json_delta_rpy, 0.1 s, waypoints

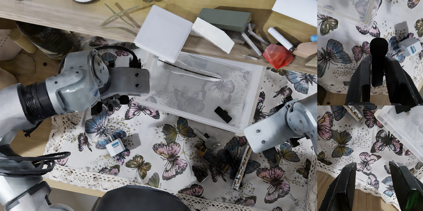R 265 -205 131, -1 0 -100, 81 58 -1, 37. L 247 127 109, -10 -21 -97, -96 -24 15, 16. Camera 148 12 832, 15 3 -99, 22 -98 0

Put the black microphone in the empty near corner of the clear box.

{"right": {"position": {"x": 0.1, "y": 0.8, "z": 0.3}, "rotation": {"roll": -0.2, "pitch": 0.2, "yaw": -0.3}, "grip": 0.47}, "left": {"position": {"x": 30.3, "y": -44.5, "z": 0.0}, "rotation": {"roll": 0.9, "pitch": -1.1, "yaw": -33.9}, "grip": 0.00}}
